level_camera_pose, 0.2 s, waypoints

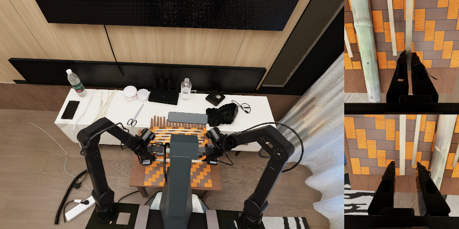R 175 930 357, -39 92 1, 0 -2 100, 23. L -91 964 359, 37 93 -1, -4 1 -100, 7. Camera 1049, 1 83 56, 100 -1 0
R544733339461592501500498600023 L477741340537593499496501400007

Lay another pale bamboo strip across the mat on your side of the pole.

R544740338461592500498499600022 L477741340537593499496501400000
